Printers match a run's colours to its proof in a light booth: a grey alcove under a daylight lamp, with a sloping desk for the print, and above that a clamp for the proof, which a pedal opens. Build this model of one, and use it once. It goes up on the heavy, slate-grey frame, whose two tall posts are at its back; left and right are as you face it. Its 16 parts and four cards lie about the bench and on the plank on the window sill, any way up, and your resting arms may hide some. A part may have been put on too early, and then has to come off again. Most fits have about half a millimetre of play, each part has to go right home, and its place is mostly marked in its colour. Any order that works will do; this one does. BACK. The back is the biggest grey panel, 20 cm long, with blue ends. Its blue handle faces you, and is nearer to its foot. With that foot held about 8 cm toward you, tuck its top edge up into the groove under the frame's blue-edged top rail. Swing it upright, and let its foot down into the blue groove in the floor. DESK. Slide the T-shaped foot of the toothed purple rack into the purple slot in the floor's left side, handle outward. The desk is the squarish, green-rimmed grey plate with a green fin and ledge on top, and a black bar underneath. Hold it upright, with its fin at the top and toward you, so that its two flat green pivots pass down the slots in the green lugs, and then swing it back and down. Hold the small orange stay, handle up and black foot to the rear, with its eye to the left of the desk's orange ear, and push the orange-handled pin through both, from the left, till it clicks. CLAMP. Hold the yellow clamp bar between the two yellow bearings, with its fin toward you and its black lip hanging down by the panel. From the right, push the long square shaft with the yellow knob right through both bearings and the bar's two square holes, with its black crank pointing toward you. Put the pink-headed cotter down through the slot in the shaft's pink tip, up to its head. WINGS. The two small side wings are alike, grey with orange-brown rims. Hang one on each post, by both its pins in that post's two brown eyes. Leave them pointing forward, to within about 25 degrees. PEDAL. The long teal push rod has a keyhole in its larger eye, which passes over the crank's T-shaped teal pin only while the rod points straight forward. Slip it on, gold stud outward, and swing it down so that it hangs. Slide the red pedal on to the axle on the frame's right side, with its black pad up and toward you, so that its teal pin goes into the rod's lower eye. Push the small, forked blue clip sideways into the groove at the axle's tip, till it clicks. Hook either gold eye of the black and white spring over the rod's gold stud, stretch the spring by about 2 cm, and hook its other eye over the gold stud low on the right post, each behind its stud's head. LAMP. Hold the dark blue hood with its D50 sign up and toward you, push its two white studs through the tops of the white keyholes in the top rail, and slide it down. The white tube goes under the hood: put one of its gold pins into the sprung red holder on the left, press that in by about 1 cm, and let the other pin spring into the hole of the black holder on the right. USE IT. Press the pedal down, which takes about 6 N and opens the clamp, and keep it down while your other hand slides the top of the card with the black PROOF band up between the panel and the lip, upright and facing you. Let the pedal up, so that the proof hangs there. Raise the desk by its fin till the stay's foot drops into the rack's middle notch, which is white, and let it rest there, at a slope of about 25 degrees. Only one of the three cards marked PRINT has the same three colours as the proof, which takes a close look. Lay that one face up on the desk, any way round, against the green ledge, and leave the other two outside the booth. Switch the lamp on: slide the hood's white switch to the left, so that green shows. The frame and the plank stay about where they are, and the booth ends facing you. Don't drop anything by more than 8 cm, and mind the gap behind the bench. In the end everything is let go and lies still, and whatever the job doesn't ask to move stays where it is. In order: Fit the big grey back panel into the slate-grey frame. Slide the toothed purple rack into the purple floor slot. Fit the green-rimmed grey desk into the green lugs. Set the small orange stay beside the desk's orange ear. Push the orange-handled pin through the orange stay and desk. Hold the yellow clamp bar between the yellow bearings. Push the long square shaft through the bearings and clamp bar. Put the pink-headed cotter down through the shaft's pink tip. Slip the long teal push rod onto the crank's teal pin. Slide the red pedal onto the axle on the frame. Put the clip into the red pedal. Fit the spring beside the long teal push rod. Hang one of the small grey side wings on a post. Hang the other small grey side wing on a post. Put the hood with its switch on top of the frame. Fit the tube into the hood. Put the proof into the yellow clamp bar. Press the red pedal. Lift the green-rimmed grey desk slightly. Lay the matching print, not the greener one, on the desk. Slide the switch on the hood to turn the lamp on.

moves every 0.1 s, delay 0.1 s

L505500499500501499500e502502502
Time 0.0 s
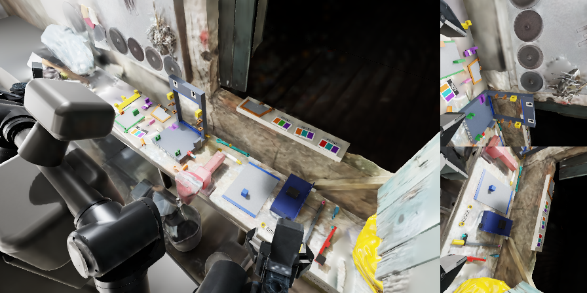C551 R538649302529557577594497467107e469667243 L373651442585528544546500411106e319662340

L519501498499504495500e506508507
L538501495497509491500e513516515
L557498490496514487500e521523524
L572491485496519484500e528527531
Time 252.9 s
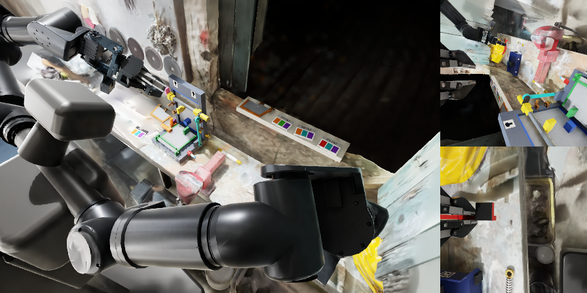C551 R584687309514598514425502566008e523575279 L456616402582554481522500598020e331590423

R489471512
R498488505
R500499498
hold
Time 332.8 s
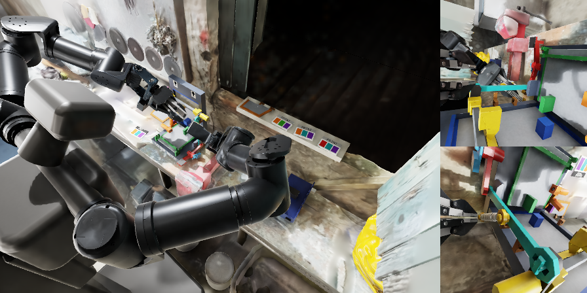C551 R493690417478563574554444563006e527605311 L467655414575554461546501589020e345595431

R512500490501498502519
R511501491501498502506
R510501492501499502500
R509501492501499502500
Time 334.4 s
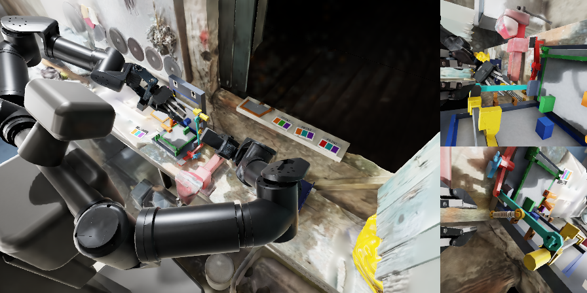C551 R499687411466554577553444563029e529608301 L467655414575554461546501589020e345595431

R504502496
R505503496500500500500
R504502495500499501500
R505503495
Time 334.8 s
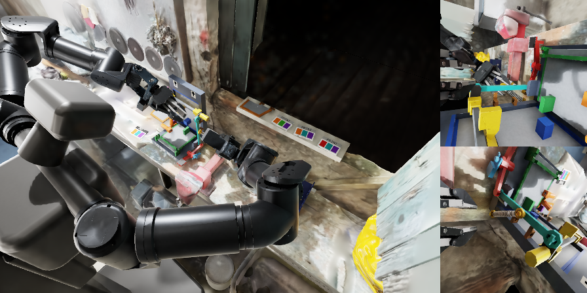C551 R500686410464553577553444563029e530608300 L467655414575554461546501589020e345595431

R505503496
R504502496500500500500
R504502495
R504503496500500501500
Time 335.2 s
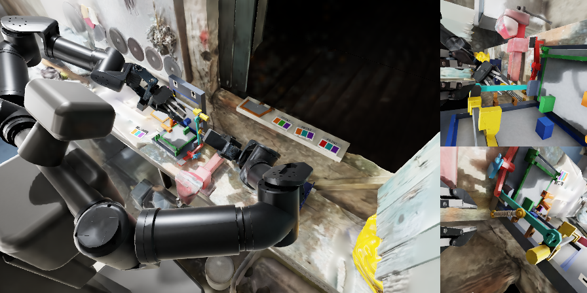C551 R500686410463552577553444563029e530608299 L467655414575554461546501589020e345595431

R503504497
R503504497
R502503497
R502502498
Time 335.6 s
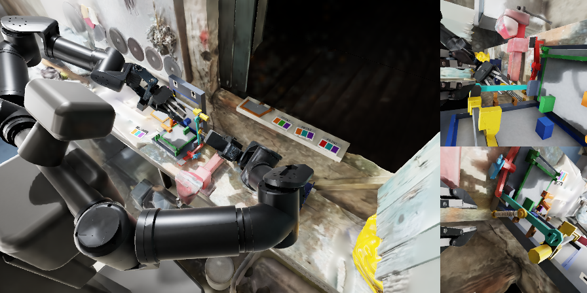C551 R501686409463551577554444563029e530609299 L467655414575554461546501589020e345595431

R501502498
hold
hold
hold
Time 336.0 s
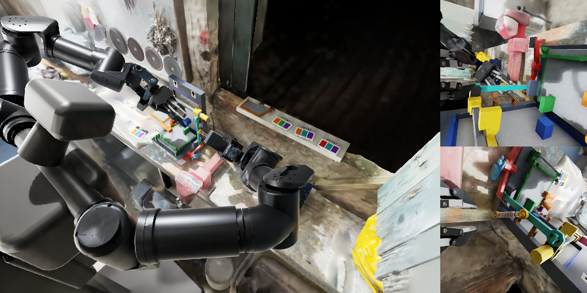C551 R501687409463552577554444563029e530609298 L467655414575554461546501589020e345595431

hold
L490482501500500500540
L481465501500500500540
L478452502501499499539
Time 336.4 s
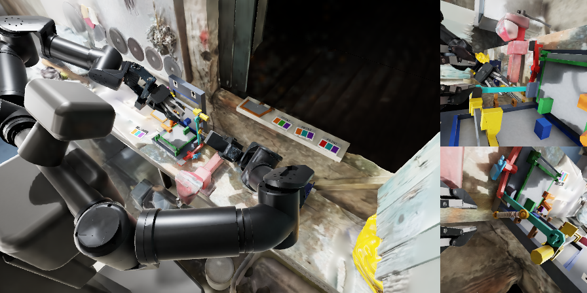C551 R501687409463552577554444563029e530609298 L463652414574555460546503589040e342594429

L478451501501500499521
L478451501501500498509
L478452502
L477452502
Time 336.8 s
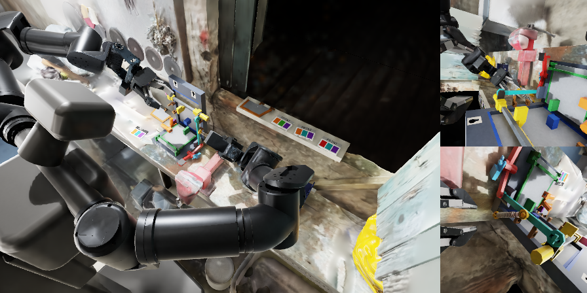C551 R501687409463552577554444563029e530609298 L454634414574555460545503589070e331594424

L477452502
L487469501
L497487500
hold
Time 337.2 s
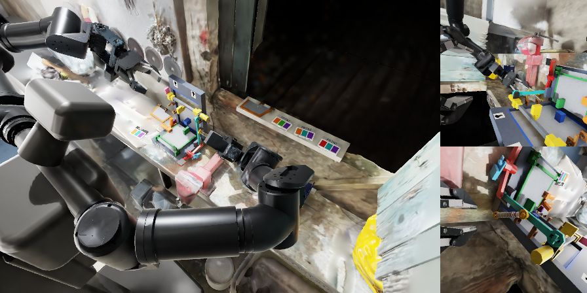C551 R501687409463552577554444563029e530609298 L447621415574554461545502589070e325594420

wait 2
L501506503e501501501
L502527513502499503500e503503502
L500555522503498506500e505506505
L495579524503498509500e506509506
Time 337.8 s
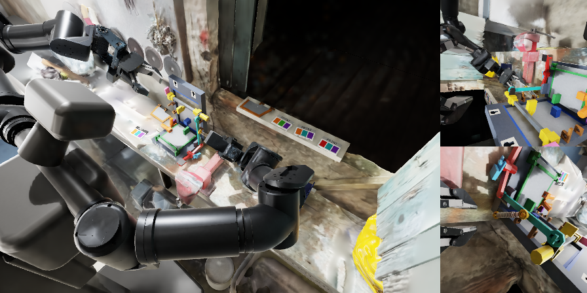C551 R501687409463552577554444563029e530609298 L448627418574556463545499589070e325595421

L487594520504500512500e507511507
L479599512504502513500e507511507
L474592502503503512500e506511505
L473575495501504510500e504510504
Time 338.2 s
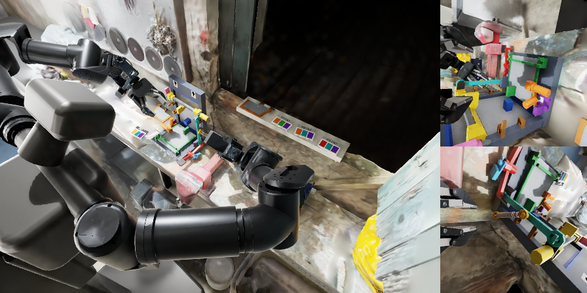C551 R501687409463552577554444563029e530609298 L442662426565569468546498589070e327599423

L481547494500503507500e503506503
L490521497500501504500e502502501
L498506499
hold
